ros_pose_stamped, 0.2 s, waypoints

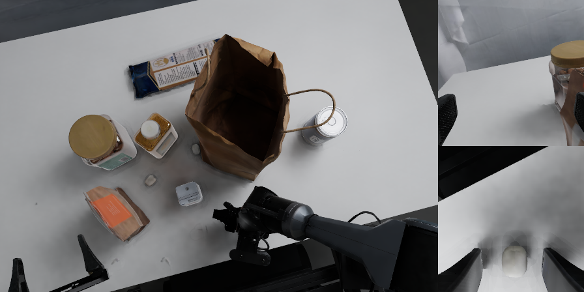R 118 -40 15, -21 9 -97, 44 90 -1, 49. L 182 323 206, 98 13 -13, 9 -96 -25, 100. Camera 204 15 791, 16 -6 -99, -25 -97 2
right_pose: {position: {x: 0.1182, y: -0.0405, z: 0.0147}, orientation: {x: -0.228, y: -0.967, z: -0.020, w: 0.115}}
right_gripper: {position: 0.0488}
left_pose: {position: {x: 0.1823, y: 0.3234, z: 0.2060}, orientation: {x: -0.751, y: 0.047, z: -0.647, w: 0.127}}
left_gripper: {position: 0.0998}

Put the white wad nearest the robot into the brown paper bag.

right_pose: {position: {x: 0.1164, y: -0.0387, z: 0.0095}, orientation: {x: -0.241, y: -0.963, z: -0.025, w: 0.119}}
right_gripper: {position: 0.0477}
